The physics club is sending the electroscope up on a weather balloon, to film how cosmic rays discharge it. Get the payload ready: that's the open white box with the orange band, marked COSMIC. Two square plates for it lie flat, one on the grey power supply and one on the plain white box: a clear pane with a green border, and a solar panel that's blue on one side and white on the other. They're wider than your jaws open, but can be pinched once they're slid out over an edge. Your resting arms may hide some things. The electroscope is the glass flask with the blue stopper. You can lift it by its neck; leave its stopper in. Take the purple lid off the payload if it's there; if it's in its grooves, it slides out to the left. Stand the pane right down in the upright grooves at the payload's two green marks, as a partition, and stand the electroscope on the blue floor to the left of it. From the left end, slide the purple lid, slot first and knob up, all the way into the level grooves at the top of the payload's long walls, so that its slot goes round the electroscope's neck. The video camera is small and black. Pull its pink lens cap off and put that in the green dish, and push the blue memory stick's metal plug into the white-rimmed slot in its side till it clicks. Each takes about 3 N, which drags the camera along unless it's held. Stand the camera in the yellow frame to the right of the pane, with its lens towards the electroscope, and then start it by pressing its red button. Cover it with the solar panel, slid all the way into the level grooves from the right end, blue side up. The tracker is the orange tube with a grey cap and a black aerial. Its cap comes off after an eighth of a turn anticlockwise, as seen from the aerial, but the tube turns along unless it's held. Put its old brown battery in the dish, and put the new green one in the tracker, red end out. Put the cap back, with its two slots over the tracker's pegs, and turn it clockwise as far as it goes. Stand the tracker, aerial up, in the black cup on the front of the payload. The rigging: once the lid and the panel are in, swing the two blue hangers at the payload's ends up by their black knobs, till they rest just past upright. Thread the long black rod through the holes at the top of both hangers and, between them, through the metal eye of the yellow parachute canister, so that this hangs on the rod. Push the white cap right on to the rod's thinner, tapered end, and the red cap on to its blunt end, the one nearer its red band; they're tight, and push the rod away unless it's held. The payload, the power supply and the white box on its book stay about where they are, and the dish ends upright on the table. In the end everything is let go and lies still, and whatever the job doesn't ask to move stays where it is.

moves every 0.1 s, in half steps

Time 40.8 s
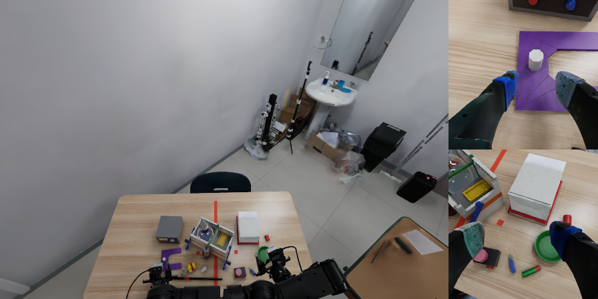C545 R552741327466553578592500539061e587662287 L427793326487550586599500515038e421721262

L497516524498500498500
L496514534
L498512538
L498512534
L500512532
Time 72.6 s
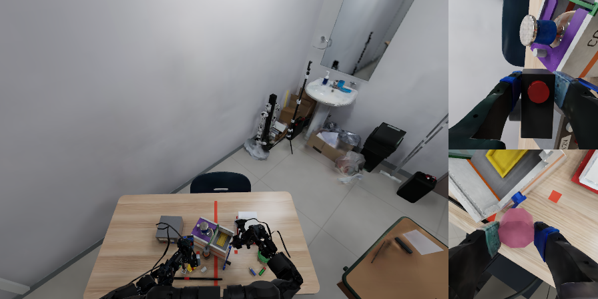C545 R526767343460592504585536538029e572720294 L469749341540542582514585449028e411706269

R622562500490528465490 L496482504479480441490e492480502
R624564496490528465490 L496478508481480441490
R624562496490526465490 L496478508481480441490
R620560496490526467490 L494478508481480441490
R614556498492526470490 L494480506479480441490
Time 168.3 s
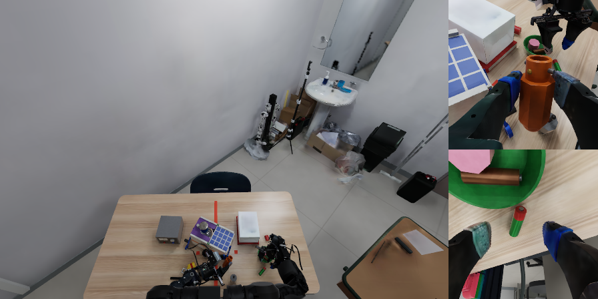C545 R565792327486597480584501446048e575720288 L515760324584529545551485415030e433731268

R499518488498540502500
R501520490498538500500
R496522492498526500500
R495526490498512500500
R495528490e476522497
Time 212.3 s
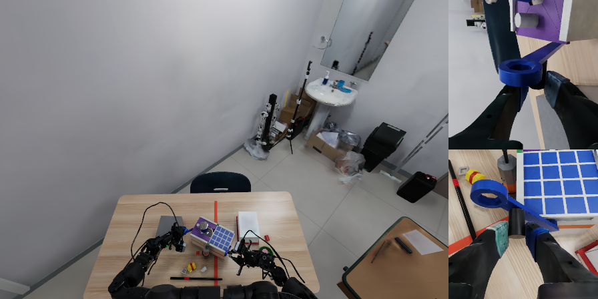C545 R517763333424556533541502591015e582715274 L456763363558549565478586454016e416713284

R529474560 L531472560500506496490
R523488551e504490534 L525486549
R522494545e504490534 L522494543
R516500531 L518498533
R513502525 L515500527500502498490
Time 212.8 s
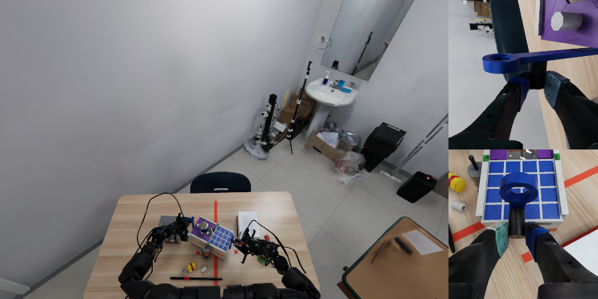C545 R522761344425556535542500591014e582714280 L461760373560548564478586455016e421715292

R509502514 L509500516500502498504
R506500506e504492508 L506500506500500498490
Re506490506 L502500502500500500494
L502500500500500500494
L502500500500500500494
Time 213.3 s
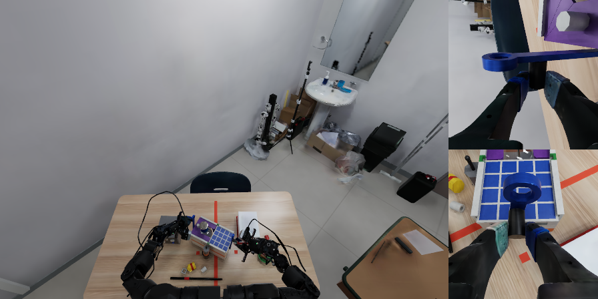C545 R522761345424556534542501591014e582714282 L462761375560548563478586455016e423715294

hold
hold
hold
R500498502500500500514 L502500500500500498514
R500498502500500500514 L502500500500500498514
R500500500500500500510 L500500500500500500510
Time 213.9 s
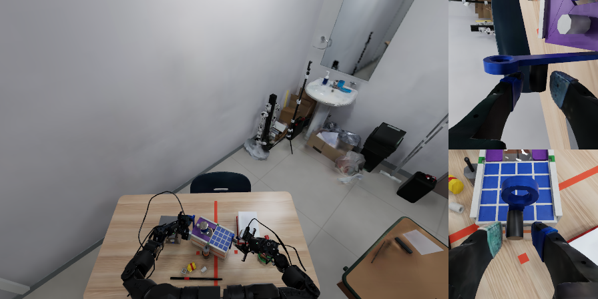C545 R522761346424555535542500591027e583713282 L462761375561548563479587455028e423715294

hold
hold
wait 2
R516490491 L485490487
R533476484 L473480473
R556462469500520500500 L472462459492496506500
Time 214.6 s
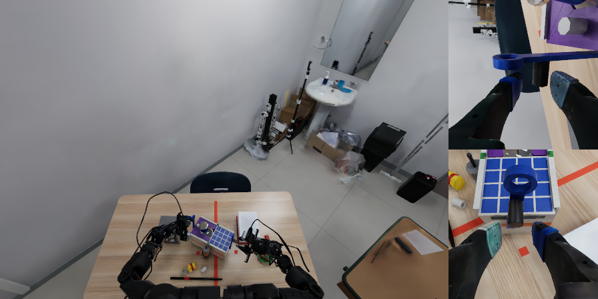C545 R527758344426555538545500589028e585707281 L461758371561549562479586454028e420714291

R564450459502540502500 L479446451486490509500
R569450441500552500500 L502456424471482517500
R565448435500556502500 L513488397455474526500
R562454433498554500500 L530500377449476527500
R560462431494552500500 L532498380449474525500
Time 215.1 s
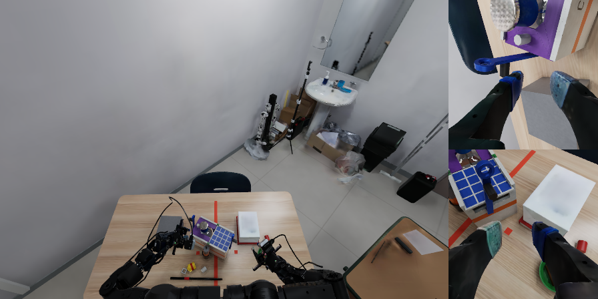C545 R546744333453551571583499556028e591672280 L463753349536578550479559422028e412707282

R543470446496542502500 L534506386453476524500e501492514
R530476463498530502500e488466495 L534516390453478524500
R511486485500514502500e499488486 L531538407459482522500
R502494496 L538558422465486516500
R498496502 L532592428467486512500e535540530
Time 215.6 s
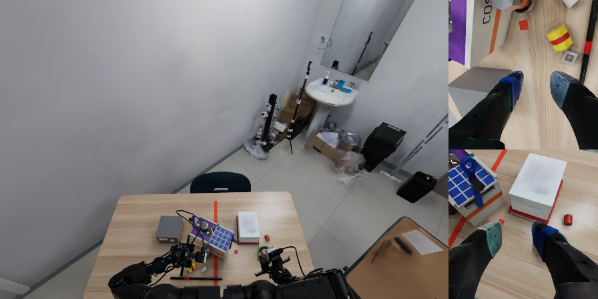C545 R552741327466553578592501539028e588664280 L468763326510597522490523403028e416711287

R496498502 L530612431469488510500e537544518
R496498502 L519614441473490513500
L523610445475488511500
Re503504484 L519588451478492509500
Re505504482 L518564461484494505500
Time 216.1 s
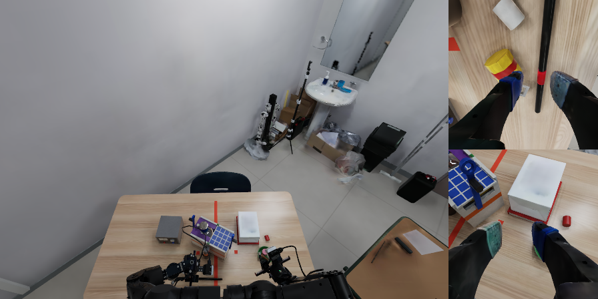C545 R552740327467553578592500539028e588663279 L471787314499600503499503400028e425721289

L511532483492496502500e521524487
L507512490e511514487
L504502498
hold
hold
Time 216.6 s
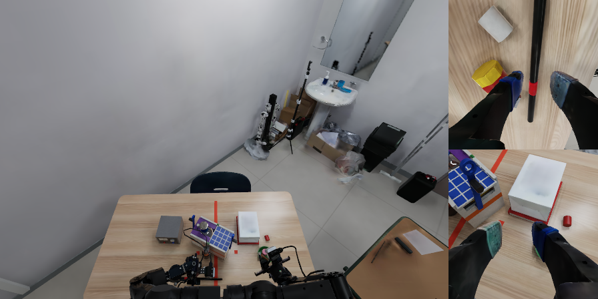C545 R552740327466552578592500539028e589664279 L473790312499600500500500400028e427724287

hold
hold
hold
L496516498502502500507
L494534498502502500507
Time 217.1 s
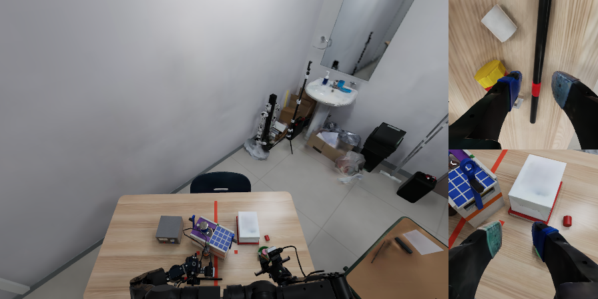C545 R552740327466552578592500539028e589664278 L472791313499600501500501400031e428724287

L494542494
L498540492
L502536494e517518487
L502534494e519518487
L504520492
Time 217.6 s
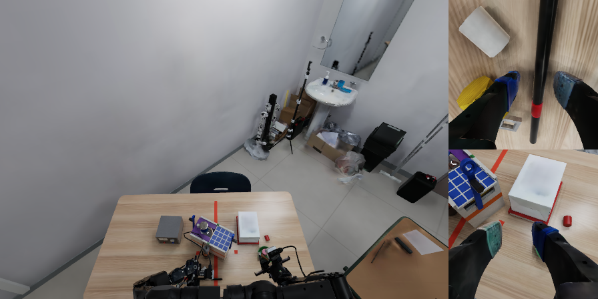C545 R552740327466552578592500539028e589664278 L471800312498600501499501400035e431727285

L502506494
L502504496
L502504496
L502504496
L502504496
L502504496
L502504496
R500500500500500500506 L502504496498500500464
R500500500500500500506 L502504496498500500464
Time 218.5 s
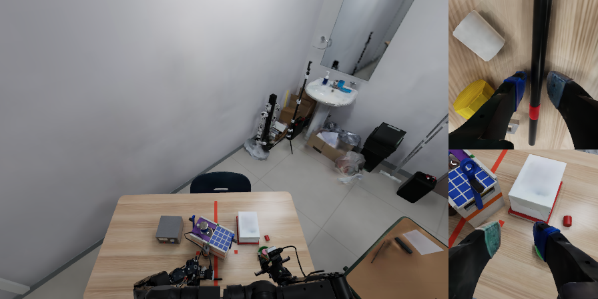C545 R552740327466553578592500539032e589664278 L472801311499600500498500400016e431728285

L500502502502498500478
L500498500502498500489
L498498498502498500489
L500498498500498500489
R487514489504498502500 L500478500
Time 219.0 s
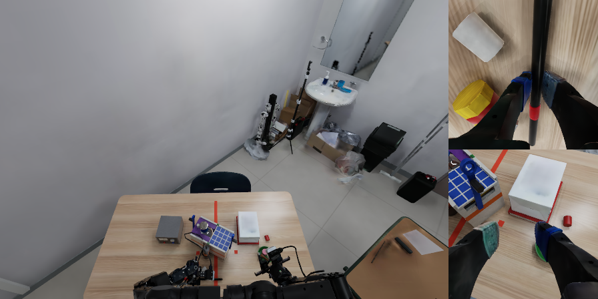C545 R551741327465552578592501540033e589667278 L472800311498600500499500400011e431727285

R473528479508498502500 L502458502
R452556459512496503500 L502436504
R437574447516494503500 L498422506
R425590434516494505500 L505426512503490490490
R425592434518494503500 L511436519503482482490
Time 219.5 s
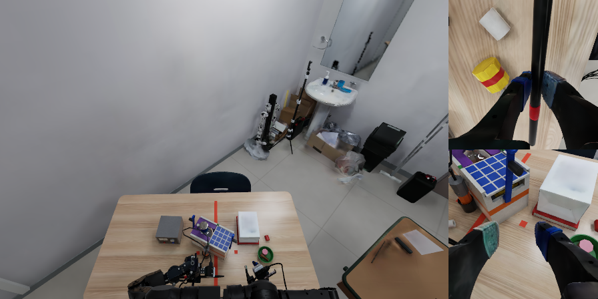C545 R535755316459538583589498545033e591693272 L474785311504600499503499400011e427724284

R427592434516494503500 L517452523501468472490e472472505
R433588436516494501500e440612427 L527464529500456462490e472474499
R450570451512496499500e443576431 L526468533500452460490
R472556464506500498500 L526468531498452460490
R493530484 L529472522496452458490
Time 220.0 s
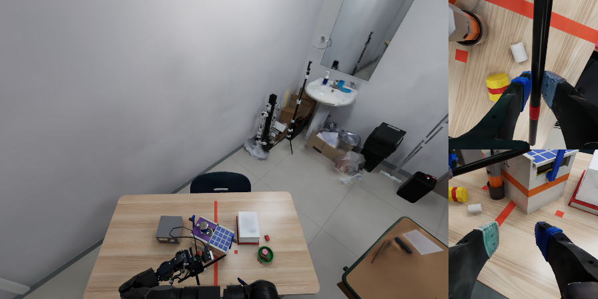C545 R521771304454527584587495549033e580716260 L482776318537593506539491409011e422721282

R502514492 L531474520496452458490
R504502498e495498482 L531474520496452458490
R504504498e495496478 L533472520494452458490
R506504498 L531474520494452458490
R504504498 L533472520496454458490
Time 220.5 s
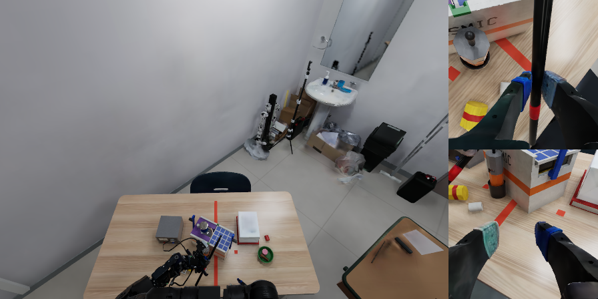C545 R521772304454527584587495549033e578716257 L490769325562574526567468433011e421722274

R504502500 L535472518496454456490
L541470518494452454490
Re493498478 L539472518494452454490
Re493496476 L541470518496454454490
L537474518494454456490
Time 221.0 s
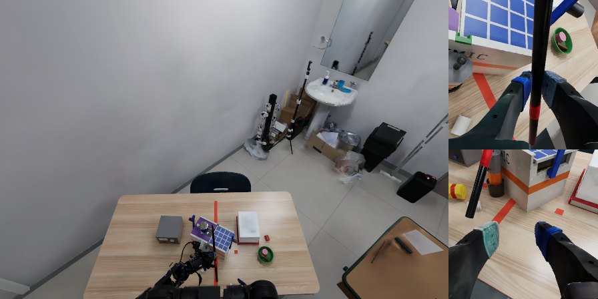C545 R521772304454527585587494549033e578716255 L498761331569549554571440463011e427727265

L537474516494456458490
L529480512496468468490
L522486507495478476490
Re493498484 L510492507497486488490
Re493498484 L504496502498494496490
